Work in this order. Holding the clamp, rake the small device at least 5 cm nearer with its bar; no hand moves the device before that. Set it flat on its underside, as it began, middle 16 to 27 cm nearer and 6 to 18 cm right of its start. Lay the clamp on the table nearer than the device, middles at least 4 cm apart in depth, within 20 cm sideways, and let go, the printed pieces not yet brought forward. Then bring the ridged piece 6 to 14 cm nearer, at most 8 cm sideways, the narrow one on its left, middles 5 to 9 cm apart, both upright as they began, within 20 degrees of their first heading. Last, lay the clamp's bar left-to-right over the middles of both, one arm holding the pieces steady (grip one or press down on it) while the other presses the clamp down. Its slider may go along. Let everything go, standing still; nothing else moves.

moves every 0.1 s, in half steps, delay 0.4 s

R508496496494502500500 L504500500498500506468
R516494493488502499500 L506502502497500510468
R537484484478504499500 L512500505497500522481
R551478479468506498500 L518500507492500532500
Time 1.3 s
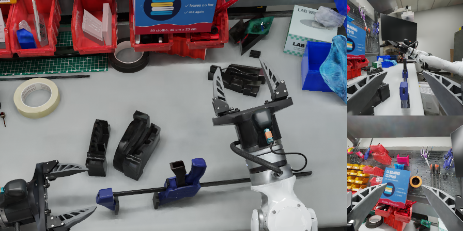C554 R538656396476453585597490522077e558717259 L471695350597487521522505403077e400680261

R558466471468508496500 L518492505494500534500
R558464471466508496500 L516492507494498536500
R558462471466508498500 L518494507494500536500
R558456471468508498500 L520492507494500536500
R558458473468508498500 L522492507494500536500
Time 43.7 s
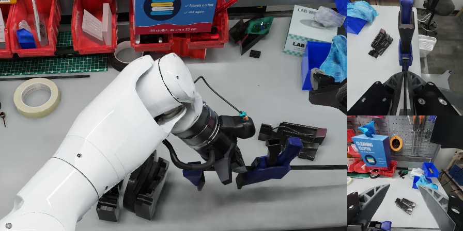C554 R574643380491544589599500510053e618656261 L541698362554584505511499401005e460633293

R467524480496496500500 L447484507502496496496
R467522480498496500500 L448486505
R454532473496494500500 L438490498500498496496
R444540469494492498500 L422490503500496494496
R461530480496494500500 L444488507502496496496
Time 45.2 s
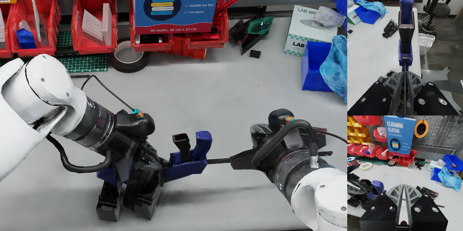C554 R541661362480552583597498524000e617656263 L499693361559580508514500401005e424627284

R440544466494492500500 L424490501502496494496
R459536476494494500500 L446492501
R459538478494494500500 L448490503
R453544477494494500500 L438490500502498496496
R442552470492492500500 L424492503502496494496
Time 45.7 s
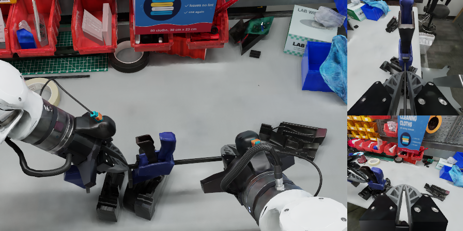C554 R529667356476554581595498530000e614657268 L483693360561579509515500401005e416629280

R461540480492496500500 L446492503
R463542484494494498500e489490515 L446494501
R457552485494494498500e485492519 L438494498500498496496
R449560481492492498500 L424496501500496496496
R467544486494494498500 L448498501
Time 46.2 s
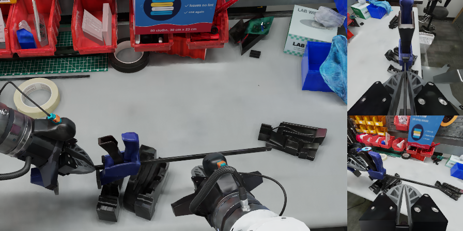C554 R517675350472557577594499535000e610660274 L468693359563577510516500401005e410630276

R470550492494496498500 L462508502502496496496
R464562496492494500500 L462518500
R460570492490494497500 L456522499
R476554495494496498500 L468516500
R480548497494496498500 L484520501
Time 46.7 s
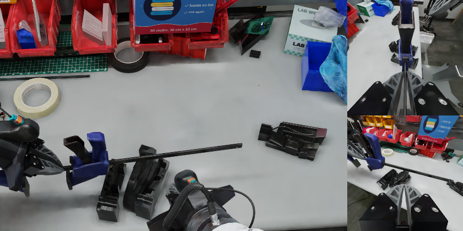C554 R505685347468559574591499541000e604662280 L453693359564576511517500401005e407633274

R486546503494498498500e496494506 L494524502
R488542501e496492506 L498524502
R494534504496498498500 L500518500
R494530502 L500512500
R498528502 L498510500e504496502
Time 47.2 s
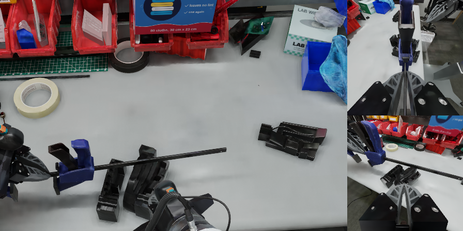C554 R497695347465562570589500545000e600666283 L447699358565575512518500402005e405636274

R498526500496498498500 L498508502e506494502
R498526500 L502502504
R500524502 L506498506
R498524500 L502502504
R502518498
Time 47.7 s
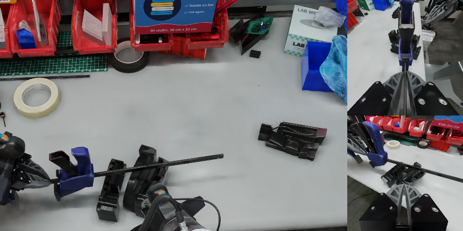C554 R494700348464563569589500546000e598667284 L446705358565575511518499402005e405637274

R504514498 L504496502
R504512498 L504494504
R504512498 L504494502
R506512498 L502496502
R506512498 L502496502
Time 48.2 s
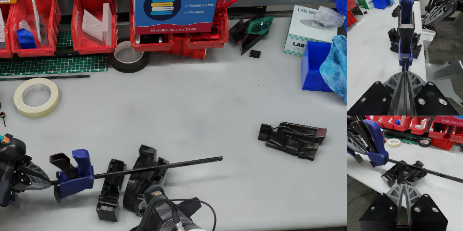C554 R493702348464564568588500547000e597668285 L446706358564576512518500402005e405637274

R506506502 L500496502
R504502500
R504502500
hold
hold
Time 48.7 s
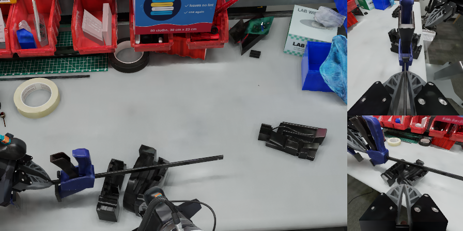C554 R493704348464564568588500547000e597668285 L446706358565575512518500402005e405637274

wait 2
R496510508
R493518516
R486532525 L504508502
R482542531 L508516502500500498496
R489542521 L510528503
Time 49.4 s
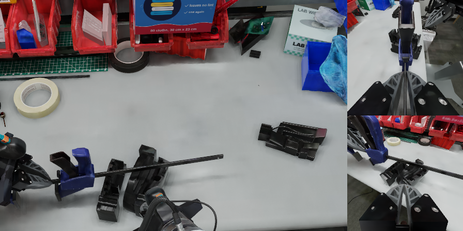C554 R494704348464564568588500547000e597667285 L446706359565575512518500402005e405637274

R495536510 L510536501
R496528502 L514528501
R496524496 L518520501
R496520494 L512518499
R498522494 L506520494
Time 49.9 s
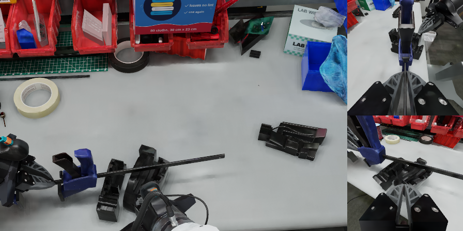C554 R491711354464564568588500547000e595670286 L447708359566574513518501402005e405638275

R498520492 L500522492
R498518492 L497522490
R500518492 L493526490
R501518490 L491530487
R501518490 L489536485
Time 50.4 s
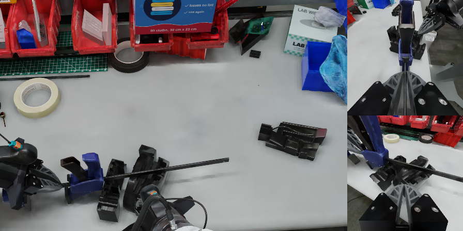C554 R491714355464563569589500546000e594672285 L450712360566574513518501402005e406640275

R501518490 L487540483
R501518490 L487542483494500504496e504502504
R501518490 L487540483494500504496e506502506
R501518490 L487540483492500508496
R501518490 L487540483492500508496
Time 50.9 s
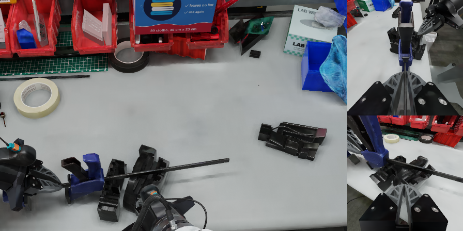C554 R491714355464563569589500546000e594672285 L450712360567572514518503402005e405640275

R501518490 L487540483494500508496
R501518490 L487540483494500508496
R501518490 L487540483492500508496
R501518490 L487540481492502508496
R501518490 L487538483494500508496
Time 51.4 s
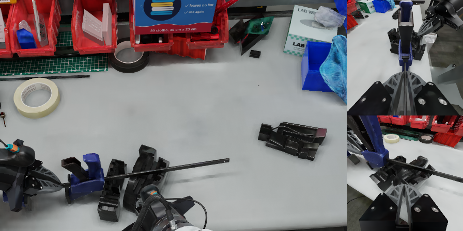C554 R491714355464563569589500546000e594672285 L450712360569571514518503402005e405640275

R501518490 L487538483494500508496
R501518490 L485540481492500508496
R501518490 L485540481492500508496
R501518490 L485538481492500508496
R501518490 L487534485492500508496
